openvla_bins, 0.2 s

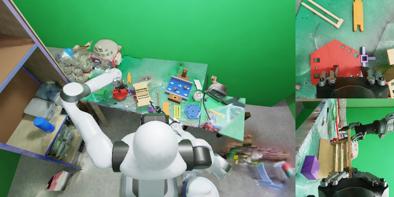R 20 26 1296, -63 -69 37, 0 -48 -88, 6. L -198 -59 1386, 10 32 94, 99 -12 -7, 58. Camera 1247, 1 -48 -88

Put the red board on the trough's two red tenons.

128 128 128 128 128 128 0 128 129 129 128 128 128 125
